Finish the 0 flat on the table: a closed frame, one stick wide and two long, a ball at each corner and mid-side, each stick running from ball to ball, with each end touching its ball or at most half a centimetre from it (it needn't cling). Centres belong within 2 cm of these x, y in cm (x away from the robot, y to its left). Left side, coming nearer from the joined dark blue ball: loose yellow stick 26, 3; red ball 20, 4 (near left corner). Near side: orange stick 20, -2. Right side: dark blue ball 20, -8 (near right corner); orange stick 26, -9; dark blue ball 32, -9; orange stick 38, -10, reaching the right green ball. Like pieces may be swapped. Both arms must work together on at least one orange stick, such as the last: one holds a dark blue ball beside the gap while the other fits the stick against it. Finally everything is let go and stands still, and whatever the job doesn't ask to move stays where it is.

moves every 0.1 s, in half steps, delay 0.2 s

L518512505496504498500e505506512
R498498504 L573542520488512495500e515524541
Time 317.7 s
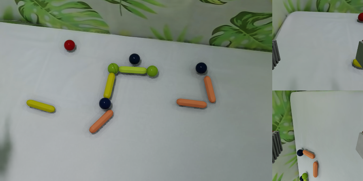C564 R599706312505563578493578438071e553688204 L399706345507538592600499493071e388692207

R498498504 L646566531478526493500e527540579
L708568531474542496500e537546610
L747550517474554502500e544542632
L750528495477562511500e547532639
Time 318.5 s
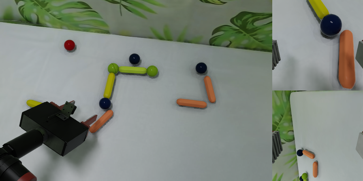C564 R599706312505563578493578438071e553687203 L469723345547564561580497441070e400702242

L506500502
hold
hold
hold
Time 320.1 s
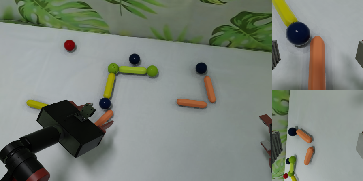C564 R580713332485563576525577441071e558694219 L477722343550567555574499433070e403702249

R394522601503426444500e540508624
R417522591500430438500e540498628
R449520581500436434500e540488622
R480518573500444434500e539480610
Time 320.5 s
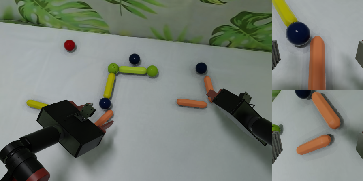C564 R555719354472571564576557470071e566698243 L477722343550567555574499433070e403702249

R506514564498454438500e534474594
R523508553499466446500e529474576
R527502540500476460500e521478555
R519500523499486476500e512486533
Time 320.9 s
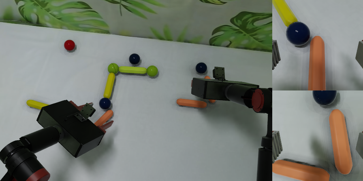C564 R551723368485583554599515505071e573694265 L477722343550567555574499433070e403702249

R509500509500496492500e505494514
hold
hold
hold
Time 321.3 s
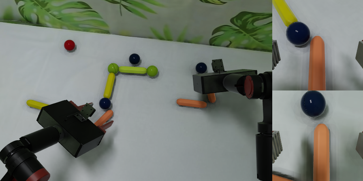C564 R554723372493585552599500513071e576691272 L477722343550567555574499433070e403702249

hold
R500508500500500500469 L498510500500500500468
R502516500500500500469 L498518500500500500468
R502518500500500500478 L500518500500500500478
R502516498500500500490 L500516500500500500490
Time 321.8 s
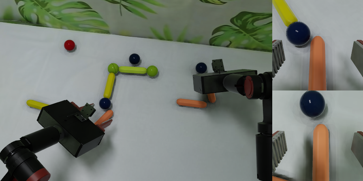C564 R555724372493585553599500513062e576691271 L477723344550567555574499433061e403702249

R502514498 L498516500
R502514500 L498514500
R502512500 L500512500
R500512500 L500512500
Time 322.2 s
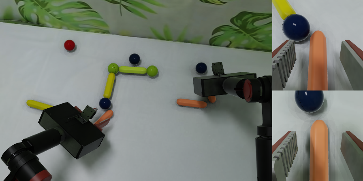C564 R555727372493585553599500513041e576692270 L477727344550567555575499433041e402702248

R500510500 L500512500
R500508500 L500510500
R502508500 L500508500
R500508500 L498506500
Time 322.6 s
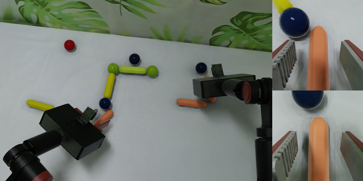C564 R555730372493585553599500513040e576693269 L477729344550567555575499433040e401702247

R500506500 L500506500
R500506500 L500506500
R500506500 L500504500
R500506498 L500506500
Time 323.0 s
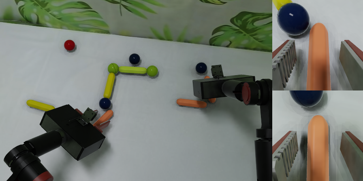C564 R556731372493585553599500513040e577693269 L477731344550567555574499433040e401702247

R500506498 L500506500
R500506500 L500506500
R500506500 L500506500
R500506500 L500506498
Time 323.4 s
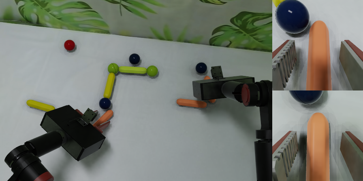C564 R556732372493585553599500513040e577693268 L477732344550567555574499433040e401702247

R500506500 L500506498
R500504500 L500506500
R500504500 L500504500
R500504500 L500504500
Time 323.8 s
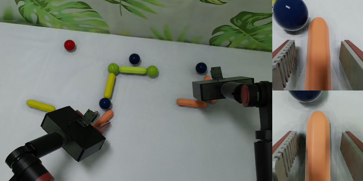C564 R556733372493585553599500513040e577693268 L477733344550567555574499433040e400702246

hold
hold
hold
hold
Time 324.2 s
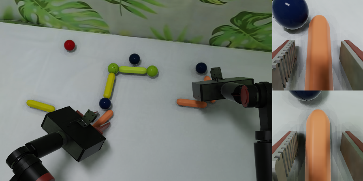C564 R556734372493585553599500513040e577693268 L477733344550567555574499433040e400702246

R500500500500502500460 L500500500500500500460
R500500500500502500460 L500500500500500500460
R500500500500500500470 L500500500500500500470
R500500500500500500480 L500500500500500500479
R500500500500500500480 L500500500500500500479
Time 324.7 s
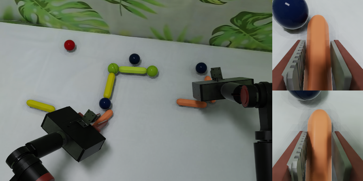C564 R556734372493585553599500513021e577693268 L477734344550567555574499433021e400702246

R500500500500500500480 L500500500500500500479
R498490502 L502488502
R494478504 L504478504
R496478502 L502474502
R500480500 L500472500
R502480500 L500472500
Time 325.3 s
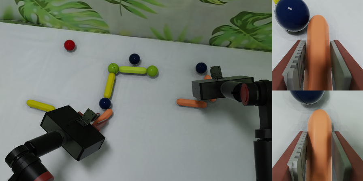C564 R555732372493585552599500513021e576693269 L477731344550567555575499433021e401702247

R500478500 L500470500
R500484500 L500476500
R500484500 L500478500
R500480500 L500474500
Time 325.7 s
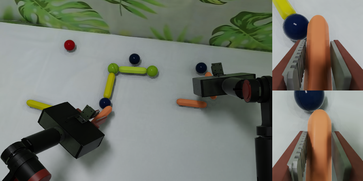C564 R555728372493585552599500513021e576692270 L477726344550567555574499433021e402702249

R500480500 L500470500
R500480500 L500472500
R500484500 L500478502
R500492502 L500488502
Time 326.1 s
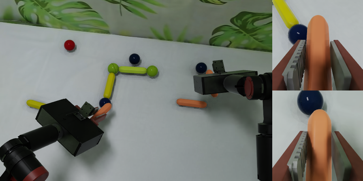C564 R555724372493585552599500513021e576691271 L477720343550567555574499433021e403702251

hold
hold
hold
hold
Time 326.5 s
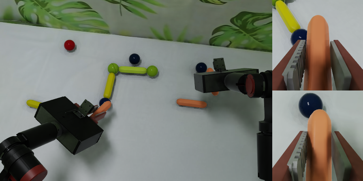C564 R555722373493585552599500513021e576691272 L477718344550567555574499433021e404702252

L496504500500502502490e498500500
L484516503498506504490e496500502
L468528506494510506490e492500506
L456534507491516509490e489498511
L450532507492520506490e487498513
L448524507494522502490e485498511
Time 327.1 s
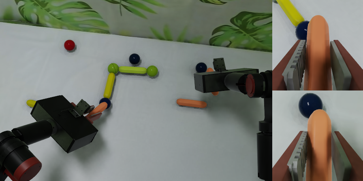C564 R555722373493585552599500513021e576691272 L473722344551570550570500429021e403702252

L448514503496524498490e485498513
L454500503500524494490e485498511
L462490504504522492490e487498511
L468484504505518490490e489498509
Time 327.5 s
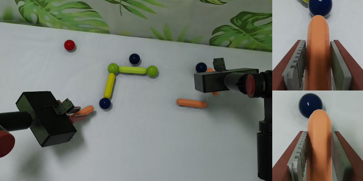C564 R555722373493585553599500513021e576691272 L462726345558572538556499417021e400701255

L476482503506514492490e492498506
L486488503504508494490e496498504
L496494502e498500500
hold
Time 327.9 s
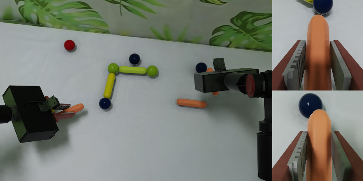C564 R555722373493585553599500513021e576691272 L456723346566567533545499411021e398701257

hold
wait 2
R492502498e496498502
R468506498496504502490e486494507
R440508500494508504490e475488516
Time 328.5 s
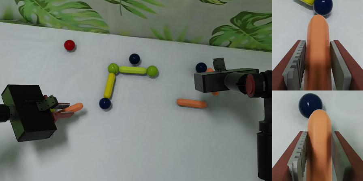C564 R555722373493585553599500513021e575691272 L456723346567567533545499411021e398701257

R418510499494510504490e465482520
R405510494494512502490e457478521
R397506492494514500490e449474523
R397504490496516498490e447470523
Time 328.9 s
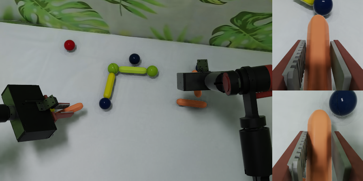C564 R541725372494587549600504506021e570688275 L456723346567567533545499411021e398701257

R405500490500518496490e449470519
R417496491504516496490e453472515
R431494492508514496490e459474513
R448492495508514496490e465476510
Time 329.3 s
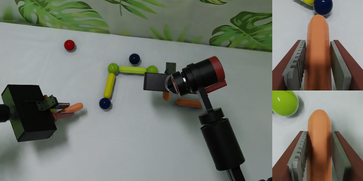C564 R521726369502588547600503492021e560682279 L456723346567567533545499411021e398701257

R464492498506510496490e472480508
R478492499504506496490e482488505
R492496498e494496502
hold
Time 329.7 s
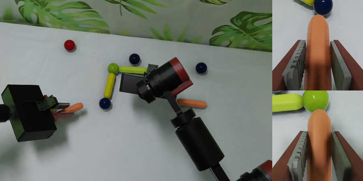C564 R512725368508586551599501483021e553678281 L456723346567567533545499411021e398701257

hold
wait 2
R500512500 L500510498
R502522500 L500520498
R502524500 L500522500
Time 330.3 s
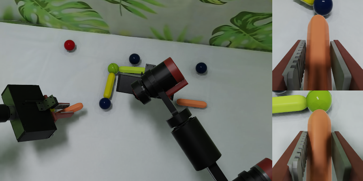C564 R510724368509585551598500482021e552677281 L456723346567567533545499411021e398701257

R502522500 L498518500
R502520500 L498516500
R502518500 L500516500
R502516500 L500514500
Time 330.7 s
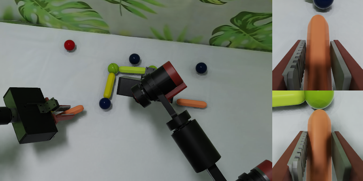C564 R511729368509585551598500482021e553678281 L455727346567567533545499411021e398701256

R502512500 L500510500
R500510500 L500508500
R500510500 L500508500
R500512500 L500508500
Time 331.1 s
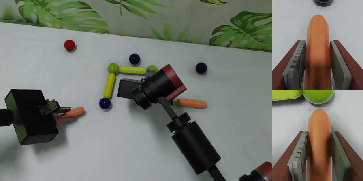C564 R511732368509585551598500482021e553679280 L455730346567567533545499411021e398701255

R500510500 L500508500
R500508500 L500506500
R500508500 L500506500
R500506500 L500504500
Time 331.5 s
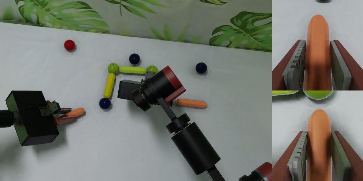C564 R511733368509585551598500482021e553679280 L455731346567567533545499411021e398701254

R500504502 L500504500
R500502504
R500500504 L500502500
R500500504 L500502500
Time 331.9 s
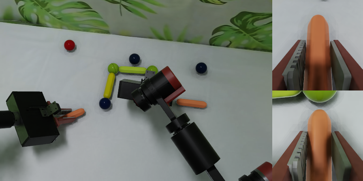C564 R511734369509585552598500483021e553679280 L455732346567567533545499411021e398701254

R500502504 L500504500
R500500504
R500500504
R500500506 L500502500
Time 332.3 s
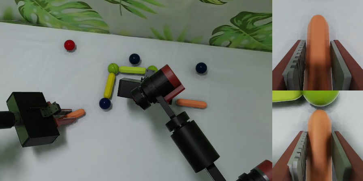C564 R511734371509585552598500483021e553678281 L455733346567567533545499411021e398701254

R500500506 L500504500
R500500504
R500500504 L500502502
hold
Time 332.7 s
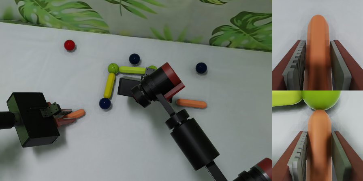C564 R511734372510585552598500483021e552677282 L455733346567567533545499411021e398701254

hold
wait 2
R500500500500500500514 L500500500500500500514
R500500500500500500511 L500500500500500500510
R500500500500500500508 L498502500500500500507
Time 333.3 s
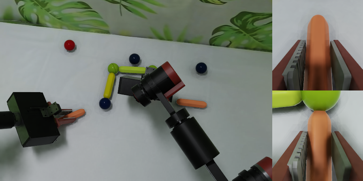C564 R511734372510585552598500482022e552677282 L456733346567567533545499411022e398701254

L500500500
hold
hold
R498492500 L502490502
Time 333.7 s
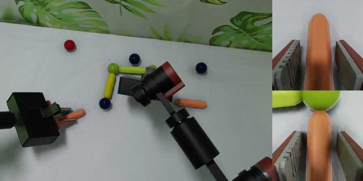C564 R511734372510585552598500482032e552677282 L455734346567567533545499410031e397701254

R498482500 L504478504
R500476500 L504474502
R500472502 L502474500
R500472502 L500474500
R498470500 L500472500
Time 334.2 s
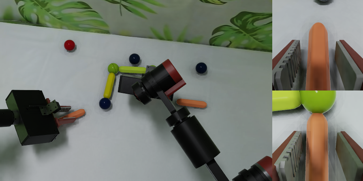C564 R511732372510585551598499482032e552677282 L456731346567567533545499411031e398701255

R498470500 L500472500
R500472500 L500472500
R500476500 L500476500
R500488500 L500488502
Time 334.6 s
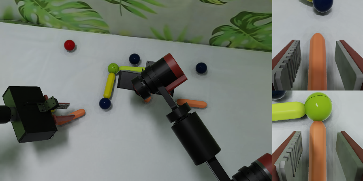C564 R511725372510585551598499482032e552675283 L456724346567567533545499411031e398701257

hold
hold
hold
hold
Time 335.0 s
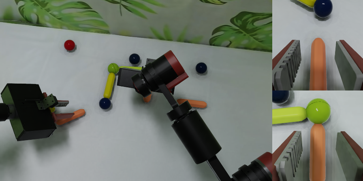C564 R511723372510585552598499482032e552675284 L456722347567567533545499411031e398700259

L502504500500506506500e499498510
L506516502501524516500e495490544
L500526508504544530500e487478585
L483524515502558540500e483462615
L457514519499564546500e480446631
L433496524497562546500e480432629
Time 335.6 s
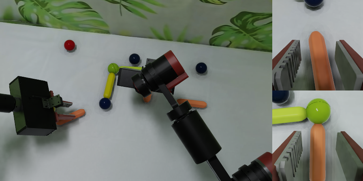C564 R511723372510585552598499482032e552675284 L456725347563574522528505404031e397699267

L419482527497554542500e481428611
L423472523496542534500e483436585
L449476515495524520500e491456553
L480488507498508508500e497482520
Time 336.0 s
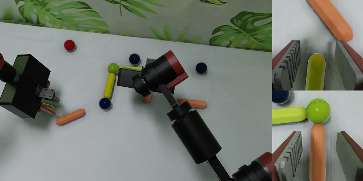C564 R511723372510585552598499482032e552675284 L442726351536593494477503403031e393685294

L496498502
hold
hold
hold
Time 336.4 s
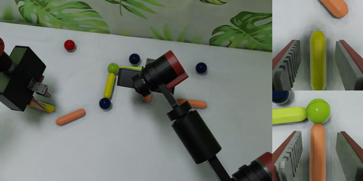C564 R511723372510585552598499482032e552675284 L438724352530595491470500405031e392680300

R496500508502496500500e502502500
R488502527508490502500e504500502
R477502549516484501500e506498506
R470502564522478499500e507496510
R466498570524476499500e509494511
R466496568524476501500e507492514
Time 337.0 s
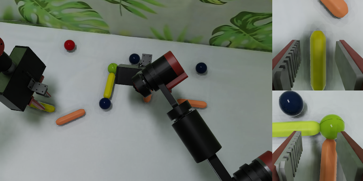C564 R507723379504581559600501492032e553675285 L438724352530595491470500405031e392680300

R472494560522478501500e507494512
R479494545518484499500e505494510
R488496527510490499500e502494508
R495498510e500498504
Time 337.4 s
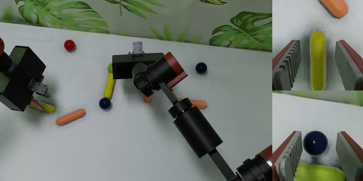C564 R500722392493570572600501509032e554674287 L438724352530595491470500405031e392680300

hold
hold
hold
hold
